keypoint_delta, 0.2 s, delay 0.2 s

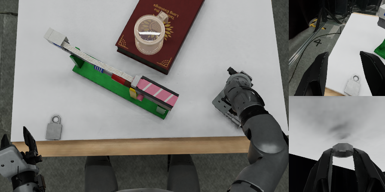R 281 922 221, 33 87 37, -76 2 64, 25. L -292 744 48, -36 35 86, 92 1 38, 42. Camera 952, 0 98 18, 100 0 0

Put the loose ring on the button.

R490459474491503496536501470 L500500500504500502496500498
